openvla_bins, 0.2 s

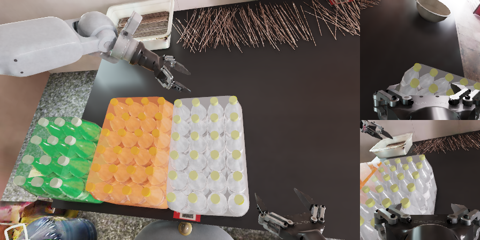R 233 175 525, -12 -43 89, 99 -9 9, 101. L 33 -114 660, 85 40 35, -2 68 -73, 101. Camera 858, -21 -45 -87

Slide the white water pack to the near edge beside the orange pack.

143 121 117 128 129 120 255 111 125 115 128 128 128 255
